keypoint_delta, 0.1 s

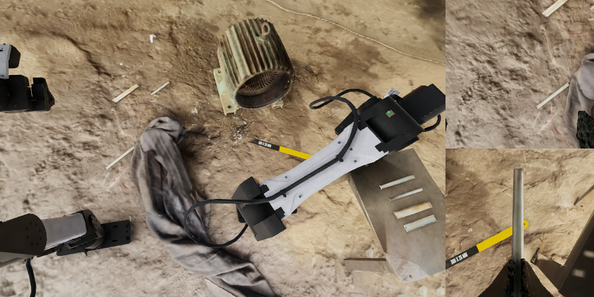R 381 476 277, 38 82 44, 72 3 -69, 7. L -391 458 310, -9 89 45, 99 1 17, 94. Camera 778, 9 90 42, 100 -10 0

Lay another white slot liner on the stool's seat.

R525505483541493477526490482 L500500500
